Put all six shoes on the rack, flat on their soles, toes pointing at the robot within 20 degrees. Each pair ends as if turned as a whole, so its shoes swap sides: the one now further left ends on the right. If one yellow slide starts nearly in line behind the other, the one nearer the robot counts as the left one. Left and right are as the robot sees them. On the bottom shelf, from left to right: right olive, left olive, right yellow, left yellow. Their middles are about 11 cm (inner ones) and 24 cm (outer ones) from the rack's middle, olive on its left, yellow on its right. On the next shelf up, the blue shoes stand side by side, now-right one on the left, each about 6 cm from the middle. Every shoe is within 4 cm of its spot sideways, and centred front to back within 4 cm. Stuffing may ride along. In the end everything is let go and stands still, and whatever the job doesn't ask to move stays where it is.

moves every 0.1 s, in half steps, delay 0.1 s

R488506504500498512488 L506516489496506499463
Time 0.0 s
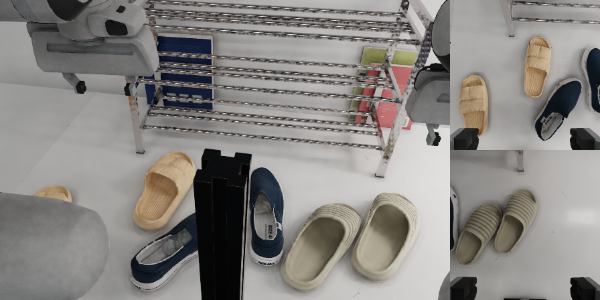C541 R597603373499600496599500487078e581516261 L449594398502600503599499489078e433518280

R477510506502494522488 L514532477492512499463
R461516511502490536500 L524552463488522498479
R451524512502488546505 L530570450481528497500
R446532515499486553500 L535580443479530497508
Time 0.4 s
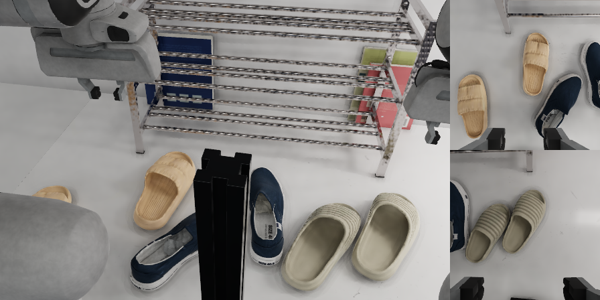C541 R593603373487599498599513490066e583516261 L451598395501600499598499481043e432517280

R446538515497486553500 L537584443477530496500
R446540515497486553500 L537584443477530496500
R446540517495486554500 L535582445477530498500
R446538517494486552500 L536582447477530498500
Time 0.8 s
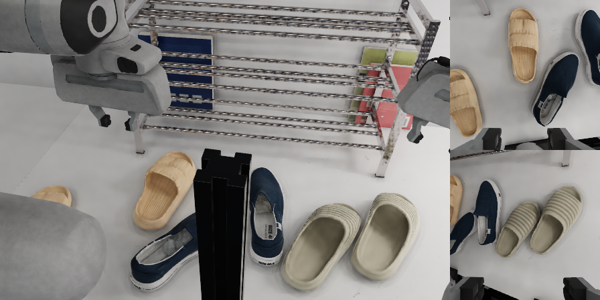C541 R584606375460592497592539496066e589514266 L455609387500599489595496468039e430517282

R446536517494486552500 L536582449479530497500
R446534515494486552500 L536584449480530499500
R446530515495486554500 L536584449480530499500
R446528515495488554500 L536584447480532501500
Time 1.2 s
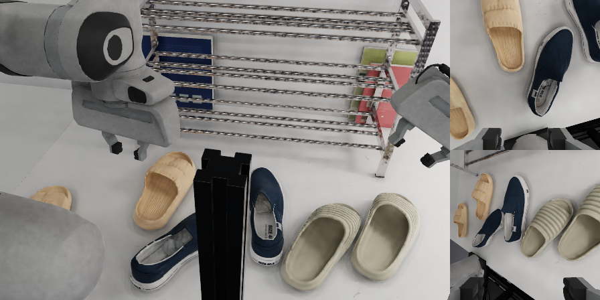C541 R576610376438578494578562501066e594512274 L460619379498598480589493455039e429515287

R448528515493488554500 L536584447478532502500
R448530515493490552500 L536584447478530502500
R448532515494490552500 L536584447478530502500
R446532515494492552500 L533586446478530504500
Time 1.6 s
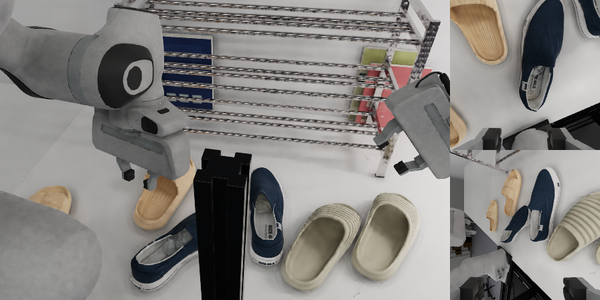C541 R568613376420559490559581502066e596511286 L464629372492596472581490442039e430512295

R445532513494492552500 L533586446481530505500
R447532513494494552500 L533586444481530505500
R451532512496494549500 L531580446481530505500
R466530514496496537500 L523564458482522503500
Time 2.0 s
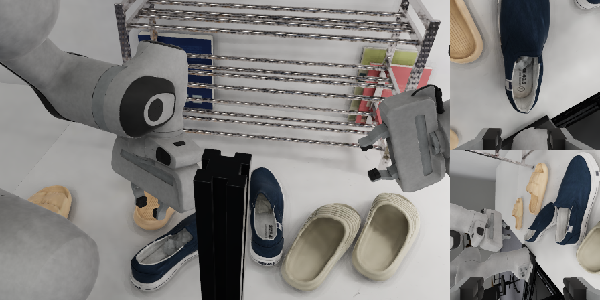C541 R559615376407535487535594502066e594510299 L469639365484593466572488432039e434510304

R470528513497496533500 L520556464484518503500
R472524513497498529500 L517550469486516502500
R471520511499498529500 L518544473488514502500
R475518510498498525500 L518540475490514502500
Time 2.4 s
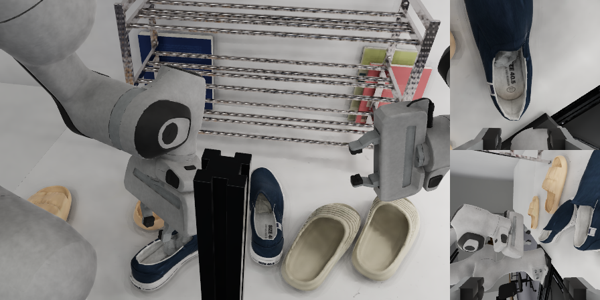C541 R554617376403520486521598501066e591512311 L471645360478590463566486427039e439509312

R483518509499498518500 L517530481492510499500
R483516509499498516500 L514522487494506499500
R481516509499500518500 L511514492494502499500
R479514508499500520500 L510510496
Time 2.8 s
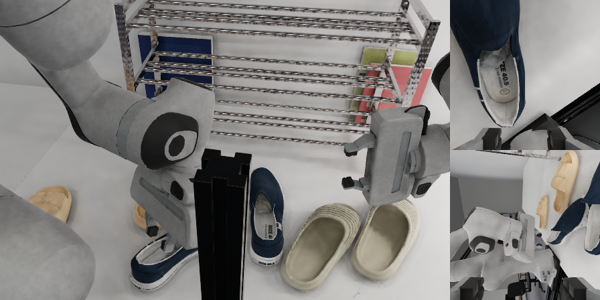C541 R552618376402512485512599501066e590514318 L471648358476589463564486424039e441509315

R477518506499498520500 L508510497
R477520506497498521500 L508510497
R477520508499498516500 L508510497
R483520509498498512500 L506508497
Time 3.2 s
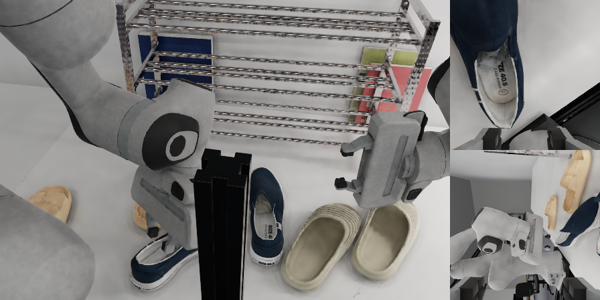C541 R550619376401503485503600500066e588515322 L472648358476589461564484425039e442509317

R489516508499498508500 L504506499
R493512507
R495510507
R495508507
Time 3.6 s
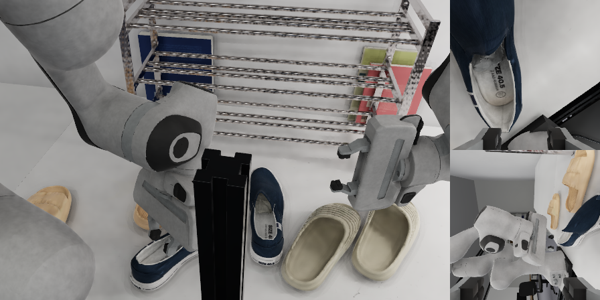C541 R549620376401502485502600500066e587516326 L473650358476589460564483425039e443509319

R495508507
R495510505
R495510505
R496508503
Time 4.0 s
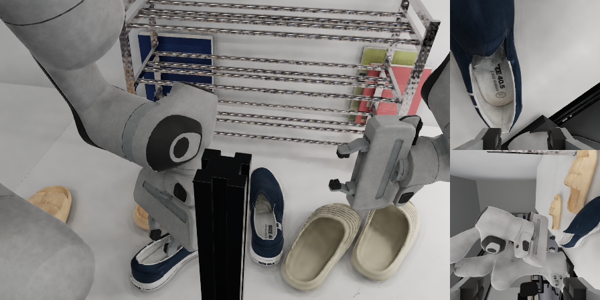C541 R549620377401500485500600500066e587517327 L473650358476589460564483425039e443509319

hold
hold
R500494500
R500494498
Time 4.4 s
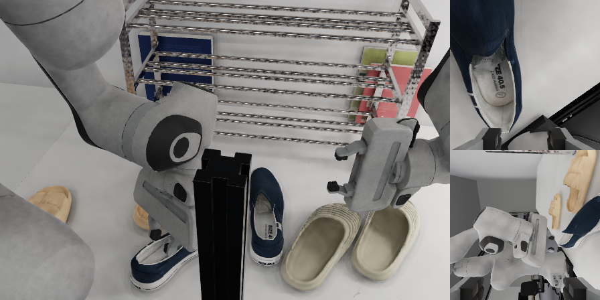C541 R548621377401500484500600500066e586518329 L473650358476589460564483425039e443509319

R500494498
R500494498
R500494498
R500494498
R500494498
R500494498
R502494498
R502494498
R502496498 L497500496
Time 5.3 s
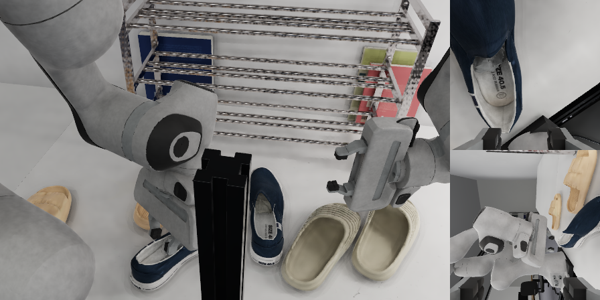C541 R548621377401500484500600500066e586518329 L473649358477589461564483425039e443509318

L497500496
L497500496
R501500496 L497500496
R501502496
R501502496
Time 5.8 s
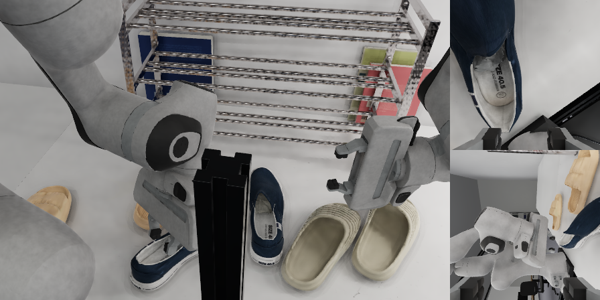C541 R548620377401500484499600500066e586518328 L473649358476589461564483425039e443509318

hold
hold
hold
hold
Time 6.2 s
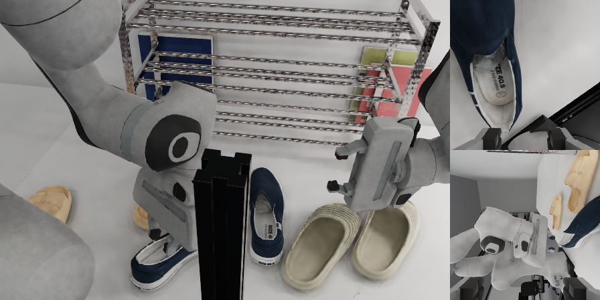C541 R548621377401499484499600500066e586518328 L473649358477589461564483425039e442509318

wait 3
L500518498
L500534498
L500558498
L502578498
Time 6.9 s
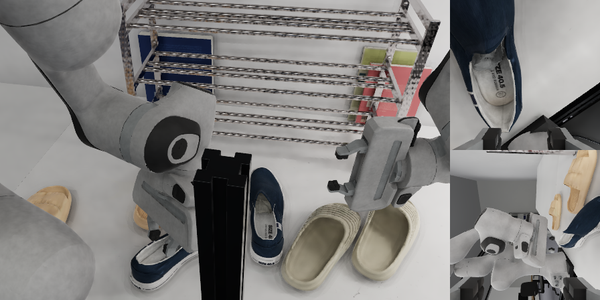C541 R548621377401500485500600500066e586517328 L472651357477589462563484424039e444510320

L502590498
L504594499
L504586501
L505574505
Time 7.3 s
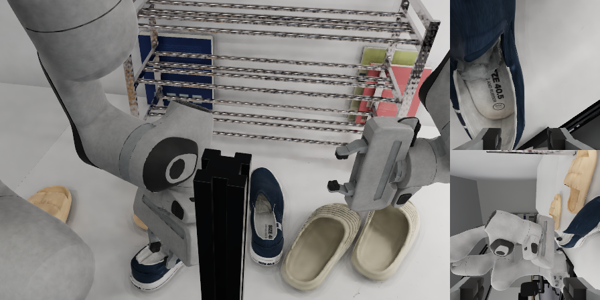C541 R548621377401500485500600500066e586517328 L472660356478590462563484424039e449511328

L508560509
L508548513
L509538515
L509530515
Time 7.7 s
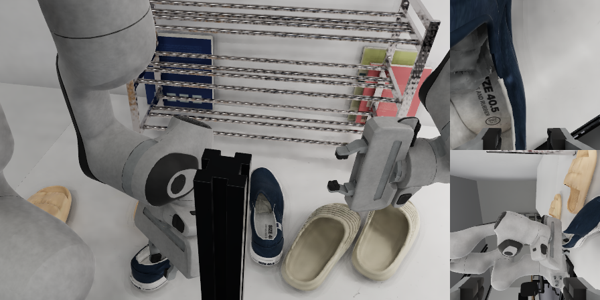C541 R548621377401500485500600500066e586517328 L472665355477589461563483425039e453513336

L507524515
L507522515
L507522515
L504520512
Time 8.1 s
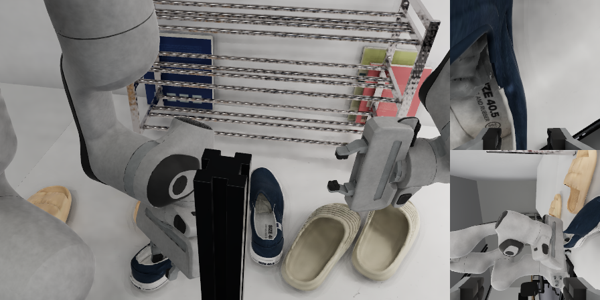C541 R548621377401500485500600500066e586517328 L473666356478590462563483424039e454514338

L499520506498500502461
L494516501498500502461
L494510499498500502477
L493502497498500502490
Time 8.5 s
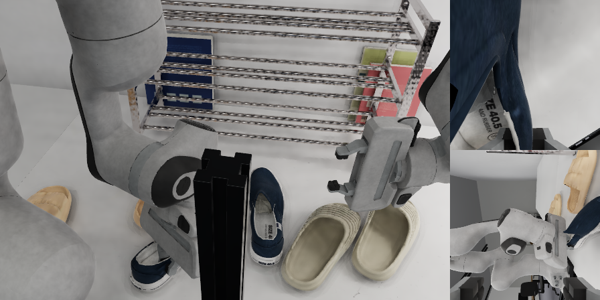C541 R548621377401500485500600500066e586517328 L473668357477589461563483424011e456515341

L493502497498500500490
L493502497498500500490
L493470497
L494438499
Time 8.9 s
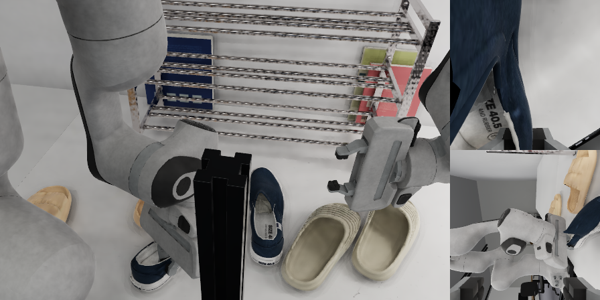C541 R548621377401500485500600500066e586517328 L473668357477589461563483424011e455515339

L480408512500510500490
L468380526502518498490
L457366544505532493490
L448360553507542491490
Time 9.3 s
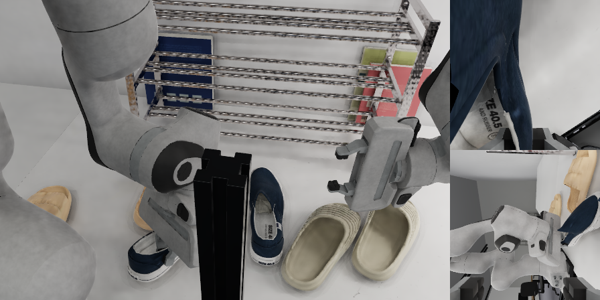C541 R548621377401500485500600500066e586517328 L471658361473588461558483421011e450512331

L458372552507548491490
L471386543505552493490
L490404536503554495490
L501416530502556498490
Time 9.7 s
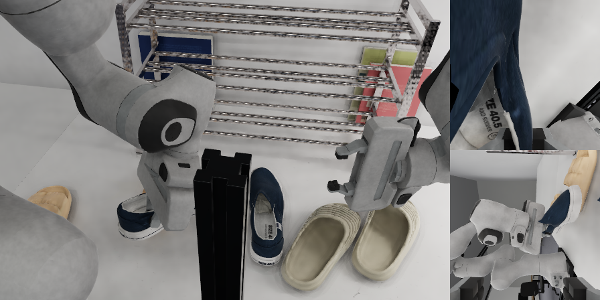C541 R548621377401500485500600500066e586517328 L467643371467590471537484408011e441509318

L511424529500558498490
L518428525498558498490
L526428522500560500490
L528428522500560500490
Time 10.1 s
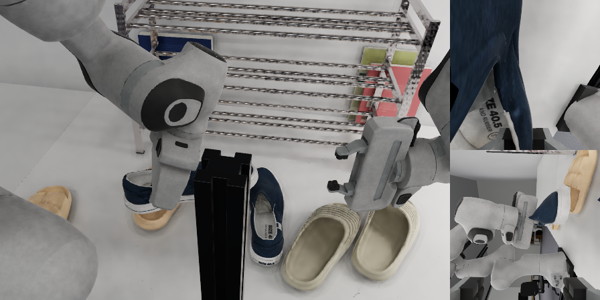C541 R548621377401500485500600500066e586517328 L469636378461590481510483402011e440509314

L534426521500560502490
L536426522500558502490
L544428523500558502490
L553430524500558502490
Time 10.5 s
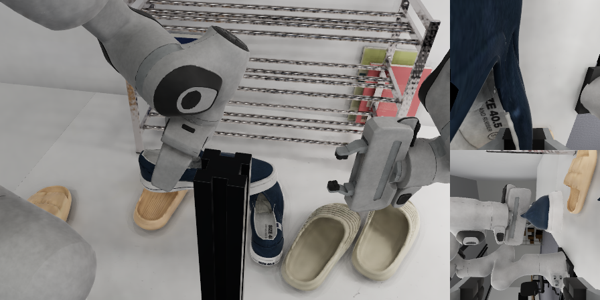C541 R548621377401500484500600500066e586517328 L475629385457590493482483403011e439509313

L538442510500542502490
L537448506500538502490
L533454505499536504490
L534456507499534504490
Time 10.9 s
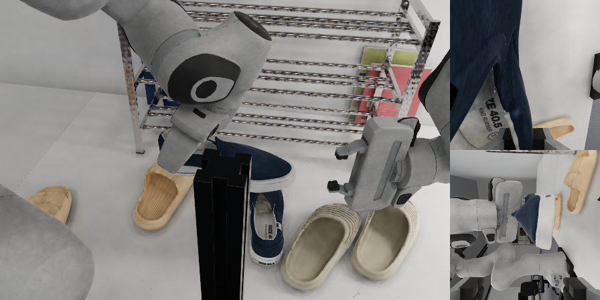C541 R548621377401500484500600500066e586517328 L481624389456590503462484409011e440509312

L527462502499526504490
L524466500499522504490
L522472496499520504490
L520474497499518504490
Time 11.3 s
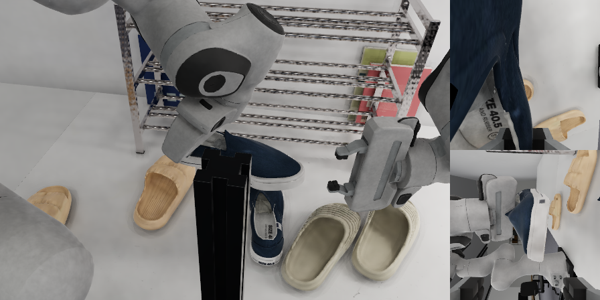C541 R548621377401500484500600500066e586517328 L485621391456590508453485413011e440509312

L519476495497518505490
L519476495496516503490
L519476495498516502490
L518476497498516502490
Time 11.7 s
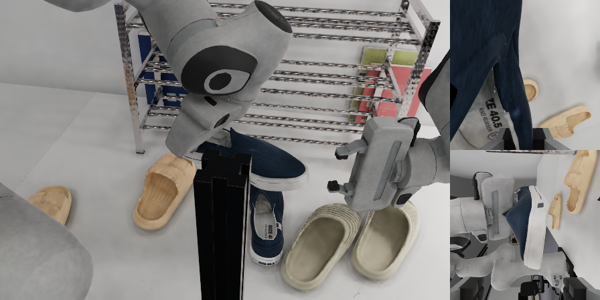C541 R548621377401500484500600500066e586517328 L488620393457589511447484417011e441509313

L515478493499514504490
L511480492498510502490
L508482488498508502490
L504482487498506502490
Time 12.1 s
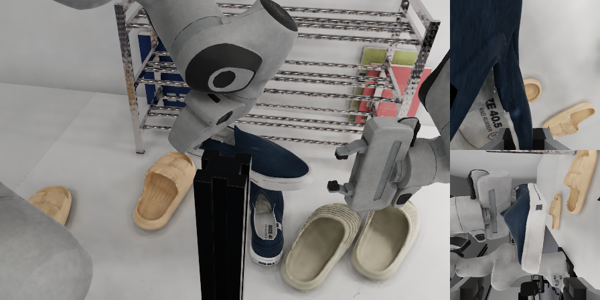C541 R548621377401500484500600500066e586517328 L489619394457589512444484419011e441509314

L504482485
L502482486
L502484486
L498484488
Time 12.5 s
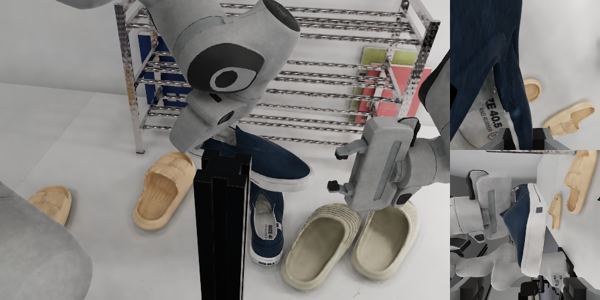C541 R548621377401500484500600500066e586517328 L490618393456589513443483420011e441509314

L497486492
L495490495
L495492495
L495496495
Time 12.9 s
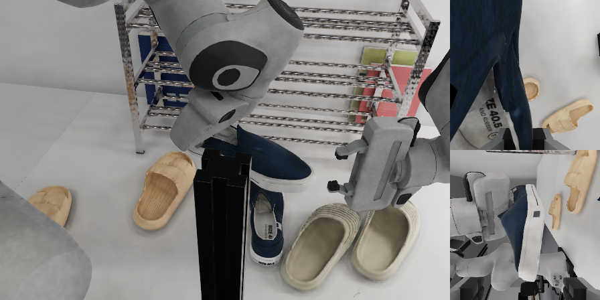C541 R548621377401500484500600500066e586517328 L490617393456589513442483420011e440509313

L495500495
L497504494
L497508494
L497508494
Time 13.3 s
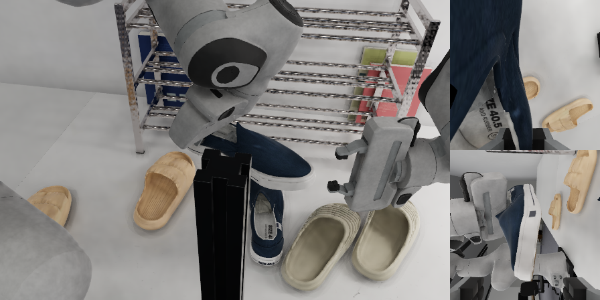C541 R548621377401500484500600500066e586517328 L490616393456589514442483420011e440509312

L499506496
hold
hold
hold
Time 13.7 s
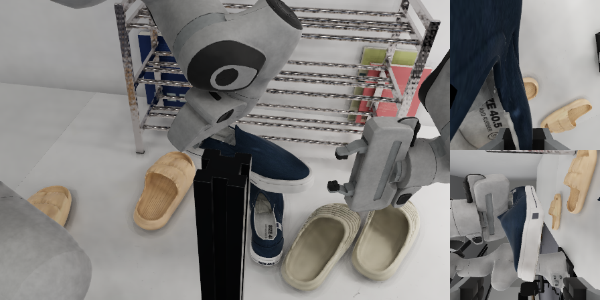C541 R548621377401500484500600500066e586517328 L489617392455589513443482420011e440509312

hold
hold
hold
hold
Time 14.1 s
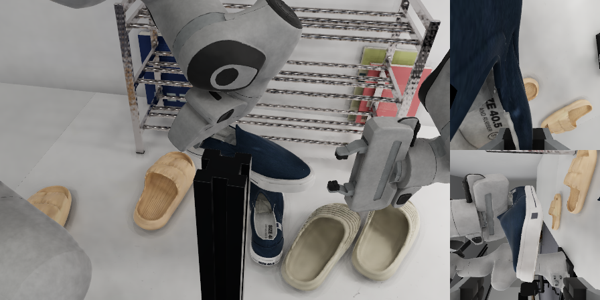C541 R548621377401500484500600500066e586518328 L490617392456589513442483420011e440509312

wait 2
R482500503
R464500504498498500500
R448500503
R440498502
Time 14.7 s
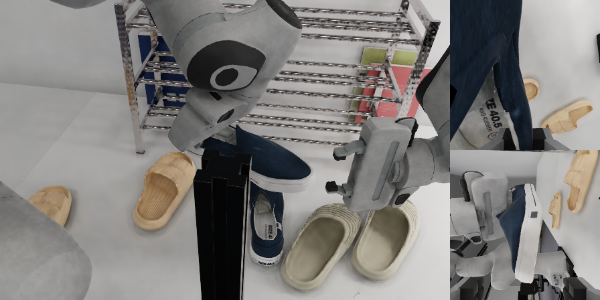C541 R546621376402500482500600500066e586518328 L490617392456589513442483420011e440509312

R440498504
R456496505
R464496504496504501500
R472494503494506501500
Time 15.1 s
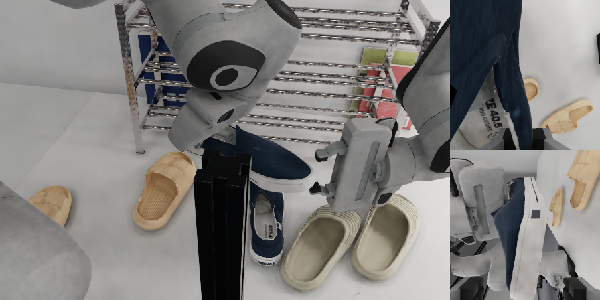C541 R539621376402501480501600501066e584518328 L490617392456589513442483420011e440509312

R472494503494506501500
R472494503494508501500
R476496502494508501500
R476496500496508503500
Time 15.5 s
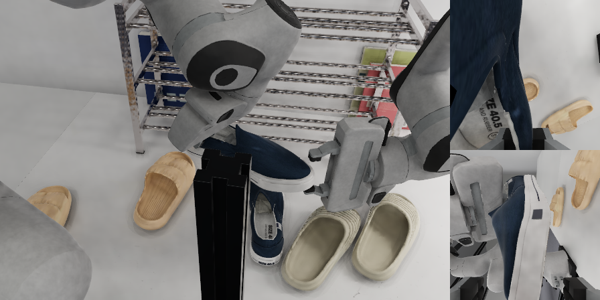C541 R536621376402501480501600500066e583517328 L490617392456589513442483420011e440509312

R475496498496508503500
R476496500496508503500
R480496499496508501500
R486496500496508501500
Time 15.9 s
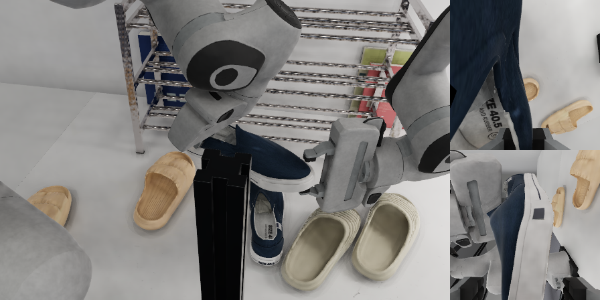C541 R534621376402501480501600500066e582517327 L490617392456589513442483420011e440509312

R490496502496508501500
R490494504496508503500
R490494504496508503500
R492496501496506501500
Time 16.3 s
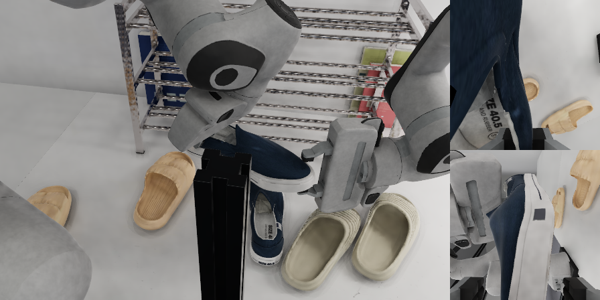C541 R534621376402500482500600500066e582517327 L490617392456589513442483420011e440509312

R494498499496502501460
R498498498498502500460
R500498500498500500460
R500500502500500500466
